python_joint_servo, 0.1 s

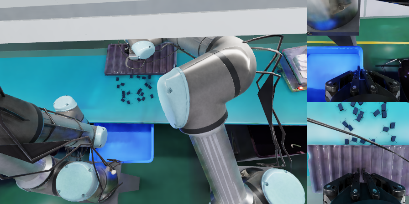R joints 120 -45 75 -126 -94 30, 608 175 27, 13 -1 -99, 0 100 -1, 12. L joints 84 -79 159 -151 -97 -7, 161 389 -74, -35 -8 -93, -4 100 -7, 5. Camera 2 3 867, 38 10 -92, 4 -99 -9
right.servo_j([2.089, -0.785, 1.316, -2.206, -1.639, 0.518])
right.gripper.move(0.012)
left.servo_j([1.465, -1.374, 2.779, -2.633, -1.690, -0.118])
left.gripper.move(0.005)

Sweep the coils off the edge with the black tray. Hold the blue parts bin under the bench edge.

right.servo_j([2.106, -0.828, 1.389, -2.241, -1.641, 0.535])
right.gripper.move(0.000)
left.servo_j([1.356, -1.386, 2.806, -2.660, -1.719, -0.200])
left.gripper.move(0.000)
